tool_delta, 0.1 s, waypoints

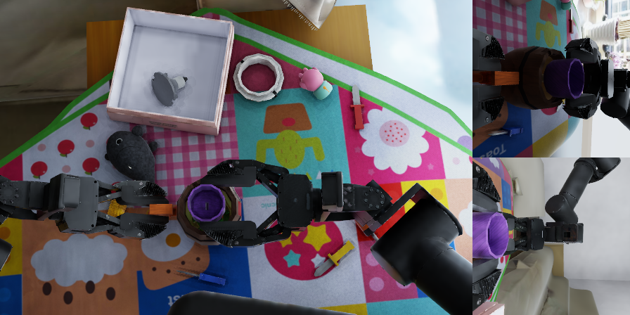R -49 978 160, -100 1 0, 0 0 100, 56. L -124 1049 159, 88 47 0, 1 -1 -100, 16. Camera 1115, 0 97 23, 100 0 0

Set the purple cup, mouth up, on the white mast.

R491501499501499499459 L500500500500499499484
